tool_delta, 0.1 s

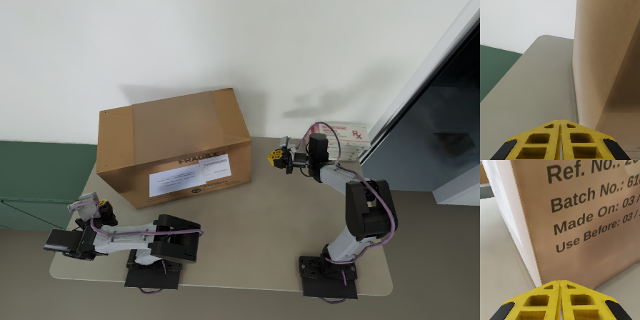R 123 759 482, -95 22 23, 25 5 97, 0. L -462 761 298, -22 35 91, 97 -6 25, 0. Camera 938, 1 85 53, 100 -1 0

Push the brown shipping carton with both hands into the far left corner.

R518518530524511493500 L495524501491512508500
